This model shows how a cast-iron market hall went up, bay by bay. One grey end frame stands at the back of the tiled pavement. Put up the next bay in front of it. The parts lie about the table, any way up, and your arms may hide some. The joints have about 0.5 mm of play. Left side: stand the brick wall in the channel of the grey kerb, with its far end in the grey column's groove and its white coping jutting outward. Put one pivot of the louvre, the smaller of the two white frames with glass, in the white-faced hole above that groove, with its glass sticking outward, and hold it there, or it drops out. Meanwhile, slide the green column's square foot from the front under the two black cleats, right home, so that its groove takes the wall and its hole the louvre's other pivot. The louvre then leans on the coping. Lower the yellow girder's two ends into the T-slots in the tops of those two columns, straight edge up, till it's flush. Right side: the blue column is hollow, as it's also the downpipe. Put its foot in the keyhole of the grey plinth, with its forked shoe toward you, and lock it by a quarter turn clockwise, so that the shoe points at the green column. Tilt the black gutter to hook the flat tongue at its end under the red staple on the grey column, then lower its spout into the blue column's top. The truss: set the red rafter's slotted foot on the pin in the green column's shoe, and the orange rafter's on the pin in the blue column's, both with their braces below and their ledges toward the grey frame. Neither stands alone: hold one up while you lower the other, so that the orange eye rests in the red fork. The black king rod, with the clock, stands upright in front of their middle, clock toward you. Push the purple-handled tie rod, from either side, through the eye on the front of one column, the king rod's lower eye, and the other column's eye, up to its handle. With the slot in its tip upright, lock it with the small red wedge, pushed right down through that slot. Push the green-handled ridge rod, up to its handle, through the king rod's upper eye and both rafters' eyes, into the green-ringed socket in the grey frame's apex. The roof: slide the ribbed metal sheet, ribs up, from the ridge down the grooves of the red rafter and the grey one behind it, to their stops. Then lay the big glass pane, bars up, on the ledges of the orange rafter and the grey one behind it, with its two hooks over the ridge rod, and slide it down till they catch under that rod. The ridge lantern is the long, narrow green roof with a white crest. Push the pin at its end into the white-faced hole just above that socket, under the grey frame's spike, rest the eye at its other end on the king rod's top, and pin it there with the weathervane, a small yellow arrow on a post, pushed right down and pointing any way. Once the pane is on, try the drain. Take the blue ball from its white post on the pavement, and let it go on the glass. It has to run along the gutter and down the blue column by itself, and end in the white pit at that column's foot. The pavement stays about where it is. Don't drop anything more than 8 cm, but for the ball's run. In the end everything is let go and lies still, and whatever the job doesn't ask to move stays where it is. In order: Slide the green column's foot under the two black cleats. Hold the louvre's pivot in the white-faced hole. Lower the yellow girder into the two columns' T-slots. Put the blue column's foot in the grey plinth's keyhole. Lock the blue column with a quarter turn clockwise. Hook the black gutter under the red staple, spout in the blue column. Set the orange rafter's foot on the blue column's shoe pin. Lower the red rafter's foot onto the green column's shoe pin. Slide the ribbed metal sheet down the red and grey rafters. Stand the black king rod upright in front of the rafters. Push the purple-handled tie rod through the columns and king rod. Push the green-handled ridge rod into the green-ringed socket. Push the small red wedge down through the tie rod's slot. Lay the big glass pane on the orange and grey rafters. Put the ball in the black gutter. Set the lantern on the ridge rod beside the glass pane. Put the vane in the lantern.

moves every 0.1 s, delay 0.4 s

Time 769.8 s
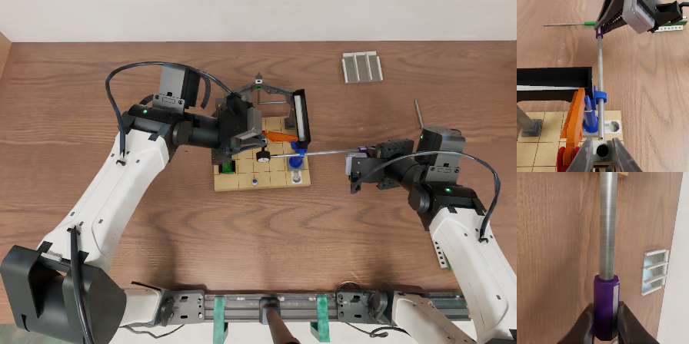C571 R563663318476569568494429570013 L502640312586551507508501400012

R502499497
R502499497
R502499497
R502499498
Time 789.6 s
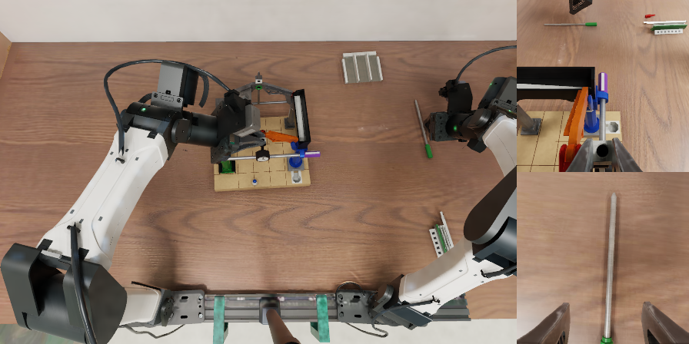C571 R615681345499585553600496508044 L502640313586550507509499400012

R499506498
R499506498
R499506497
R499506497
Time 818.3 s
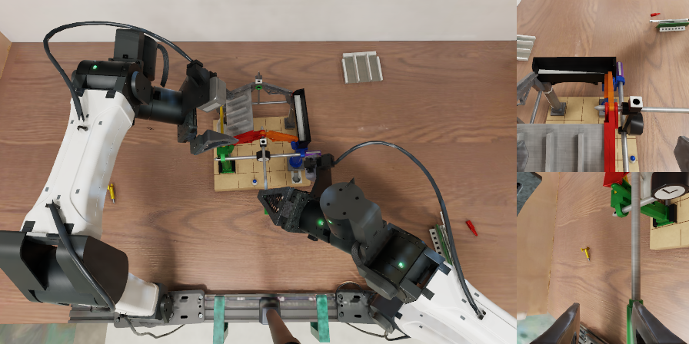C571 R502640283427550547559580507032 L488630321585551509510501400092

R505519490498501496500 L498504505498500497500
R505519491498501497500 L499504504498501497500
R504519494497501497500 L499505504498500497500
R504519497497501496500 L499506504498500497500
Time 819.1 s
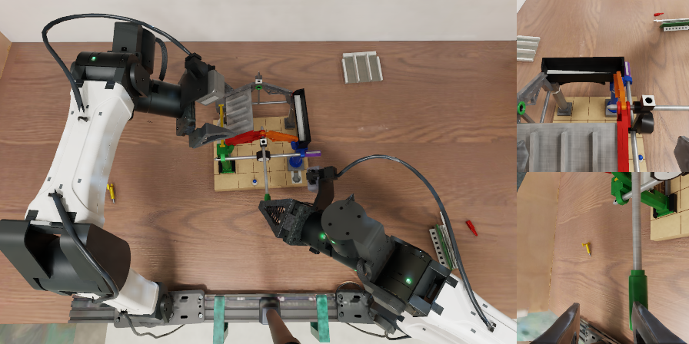C571 R503640279427550548559580506032 L487629323586551509510502400092

R503518497498500496500 L499506503498500497500
R503518497498500496500 L499506503497500497500
R503518497498500496500 L499505503498500498500
R503518497498500497500 L499505503
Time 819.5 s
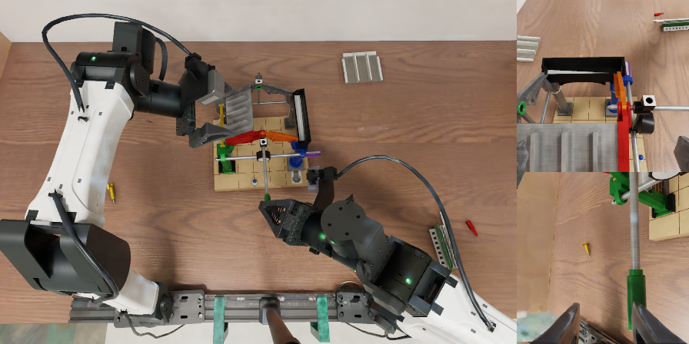C571 R503640279428550548559580506032 L487629323586551509510502400092

R503518497498500497500 L499505502
R503518497498500496500 L499505502
R503517497498500497500 L499505502
R502517497498500497500 L499505502
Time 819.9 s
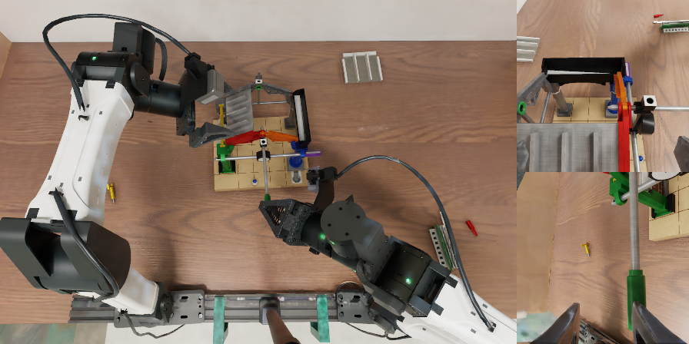C571 R503640279428550548560580506032 L487630323586550509510501400092

R503517497498500497500 L499505502
R503517497498500497500 L499505502
R503517497498500497500 L499505502
R502517497498500497500 L499504501
R503517497498500497500 L500503500
R502513498498500497500
R501511498
R501511498 L500502499
R501511498 L500502499
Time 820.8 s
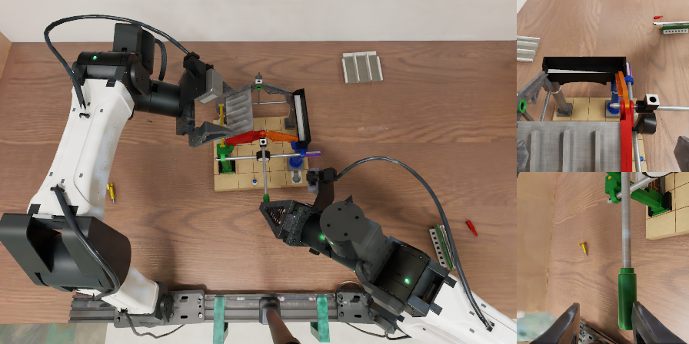C571 R504642279429551548560580505032 L487630324587549508510500400092

R501510498 L500502499
R501510498 L500502499
R501510498 L500502499
R501509498 L500502499
R501509498 L500502499
R501509499 L500502499
R501509499 L500502499
R502509499
R502509499
R502509499
R501509499
R502512498
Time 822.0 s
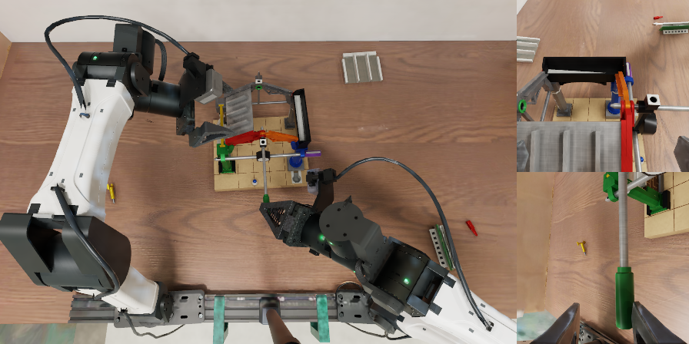C571 R503642279428551548560580505032 L487631324587549508510500400092

R503513498
R501508499
R499500500
R499497501
R499496501
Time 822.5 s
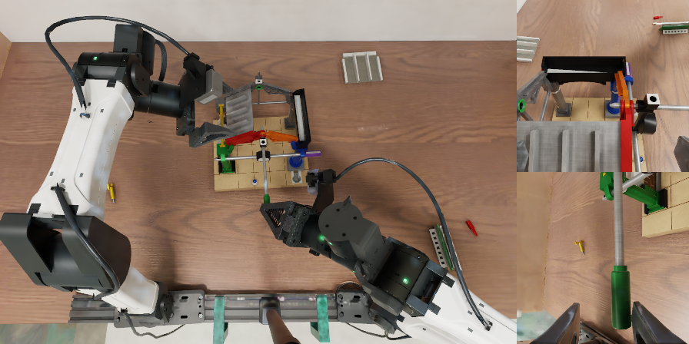C571 R504645279429553547562579504032 L487631323587549508510500400092

R499496501
R499496501
R499496501
R499495501
R499495501
R499495501
R499495501
R499495501
R499495501
R499495500
R499496500
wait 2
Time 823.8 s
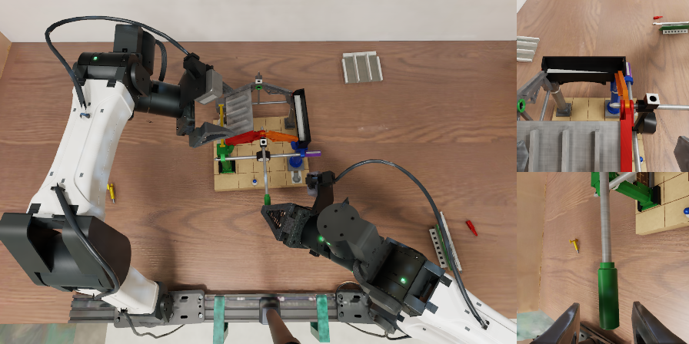C571 R504645279430553547562578504032 L487631323587549508510499400092

hold
R498502501
R497505502499500499500
R497505502
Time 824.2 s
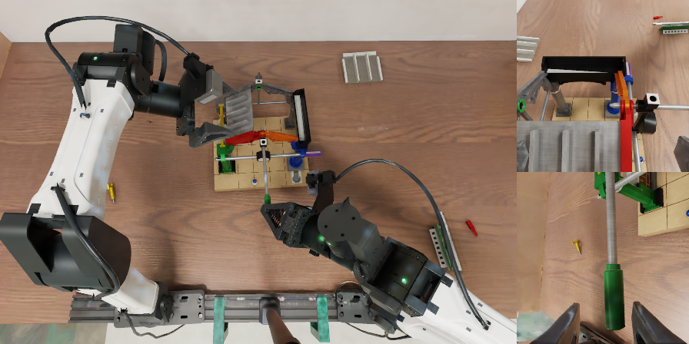C571 R504644279430553547562578504032 L487631323587549508510499400092

R496504502
R496502502
R496501502
R497502503
R497502502
R498502501
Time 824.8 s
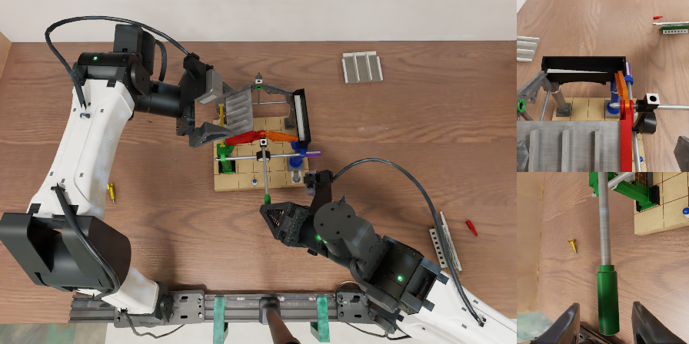C571 R503646279430555547563577503032 L487631323587549508510499400092

R499502501
R499502501
R499502501
R499502501
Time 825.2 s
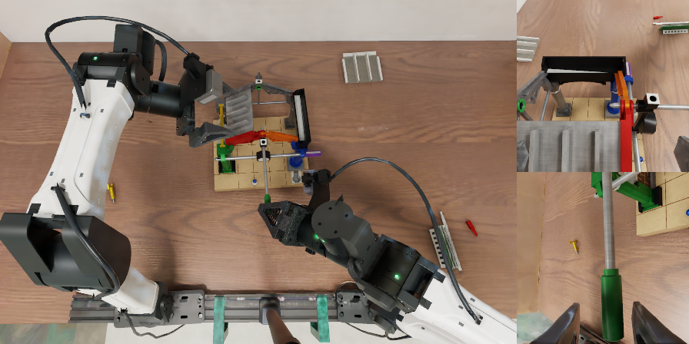C571 R503646279430554547563578504032 L487631323587549508510499400092

R499502501
R499502501
R500503500
R501504500
R501504499
R501504499
R501504499
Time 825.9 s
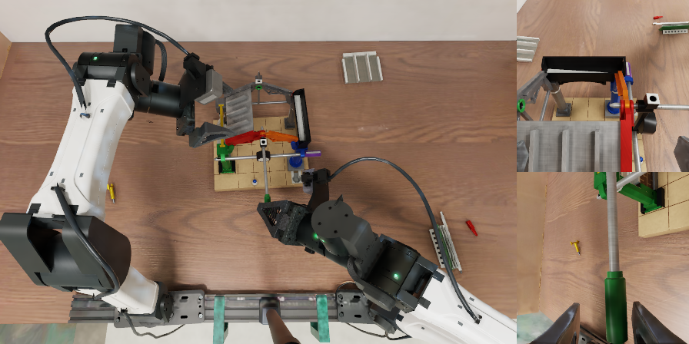C571 R502645280430553547562578504032 L487631323587549508510499400092

R501505500
R501505500
R501504499499500499468
R501504499499500499468
R501504499499500499490
R501504499499500499490
R501504499499500499490
R501504499
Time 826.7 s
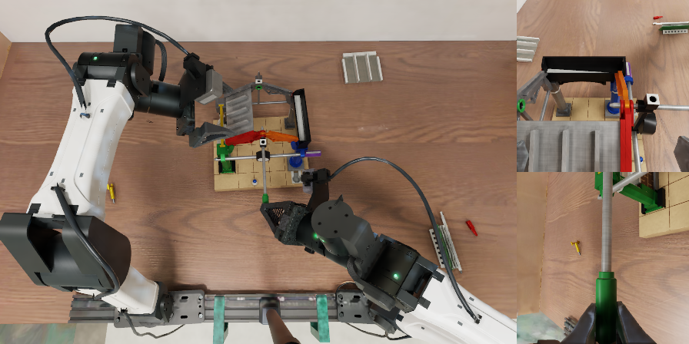C571 R502645280430553547562578504011 L487631323587549508510499400092

R501504499
R501504499
R501504499
R501504499
R501503499
R501503499
R501503500
R501503500
R501503499
R501503499
R501503500
R501503500
R501502504
R502501508
R501500511
R501498513499498500490
R500497514
R500497513
R499497511
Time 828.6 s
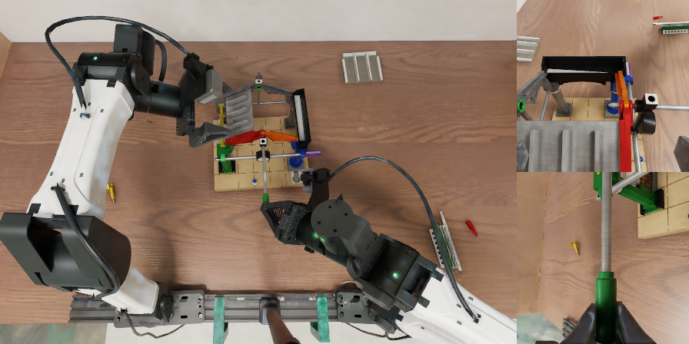C571 R503646280430553547562578505011 L487631323587549508510499400092

R499497511500498501490
R500496512
R500496512
R499496508
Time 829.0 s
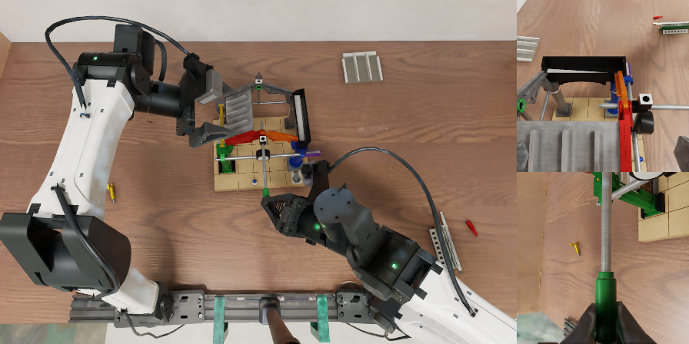C571 R503645283429554546562578504011 L487631323587549508510499400092

R499496506
R500496505
R500496504
R500496504
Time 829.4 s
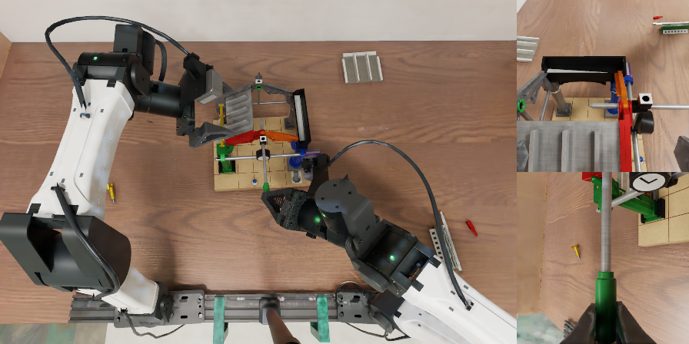C571 R503645286429554545562578505011 L487631323587549508510499400092

R500496504
R500496504
R500496504
R499496504
R499496503
R499496501
R500497500
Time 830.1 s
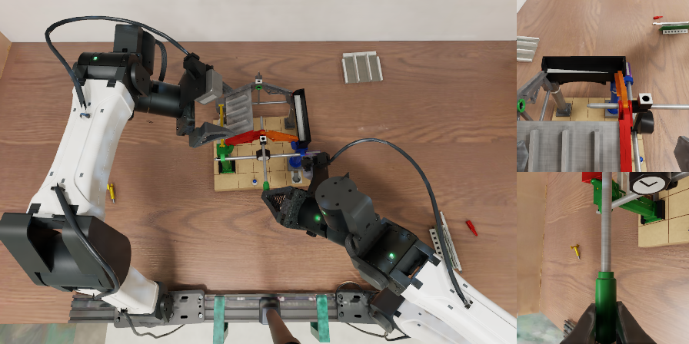C571 R503645286429554545562578505011 L487631323587549508510499400092

R500497500
R500497500
R500497500
R500497500
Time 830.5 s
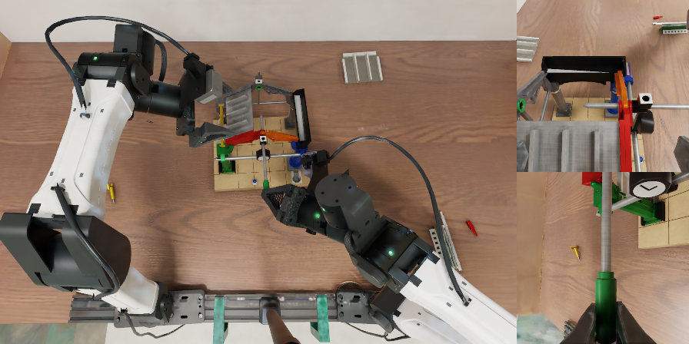C571 R503645287429554545562578505011 L487631323587549508510499400092

R499498500
R499498501
R500498500
R500497500
R499497506
R499497512
R498497516
R498497516
R499497516
R499498515
R499500514
R498500513
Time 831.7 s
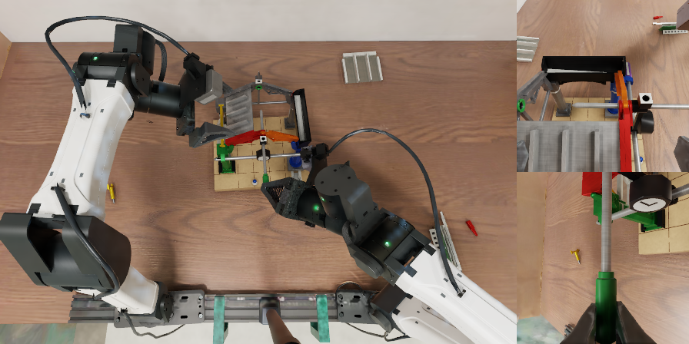C571 R502645292429554545562578504011 L487631323587549508510499400092

R499500511
R499500506
R499500505
R499500507
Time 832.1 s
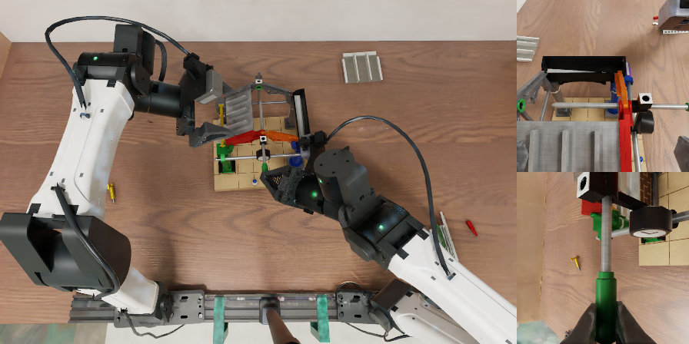C571 R502645297429554545562578504011 L487631323587549508510499400092

R499500509
R499500508
R499500505
R499500503
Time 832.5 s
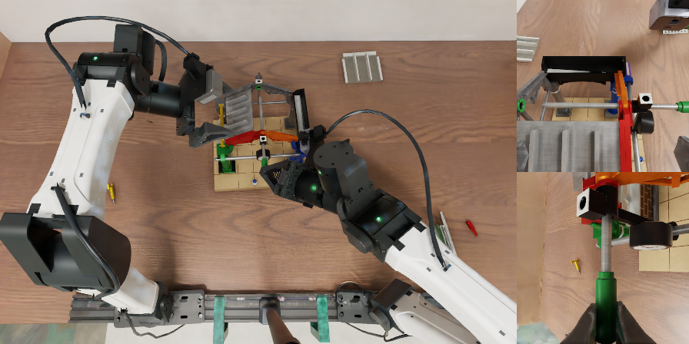C571 R502645299429554545562578504011 L487631323587549508510499400092

hold
hold
hold
hold
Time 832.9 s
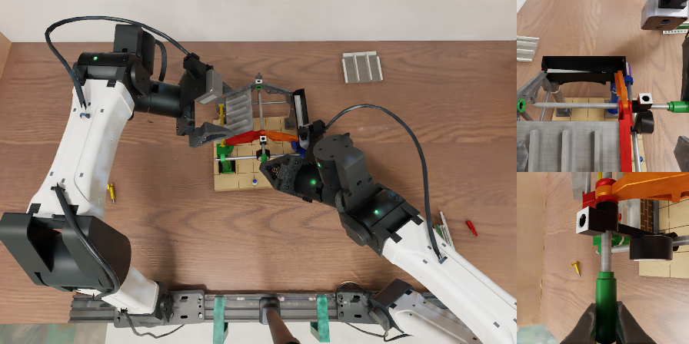C571 R502645301429554545562578504011 L487631323587549508510499400092

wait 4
R499498503500499501490
R499497507501499503490
R499497508501499503490
R499497506500499503490
R499497505500499503490
